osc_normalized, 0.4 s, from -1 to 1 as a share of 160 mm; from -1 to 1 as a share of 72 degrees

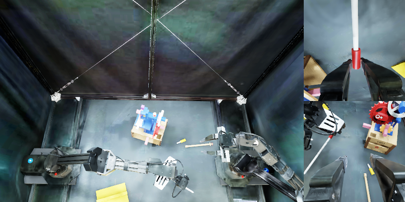R 48 -243 269, 3 86 -51, 99 4 11, 39. L -38 -54 98, 13 14 -98, -87 49 -4, 13. Camera -214 21 1231, 45 -3 -89, 0 -100 3

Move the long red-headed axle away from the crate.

[0.000, 0.000, 0.000, 0.000, 0.000, 0.000, -0.36, -0.336, -0.147, -0.335, -0.055, 0.072, -0.007, 1.00]
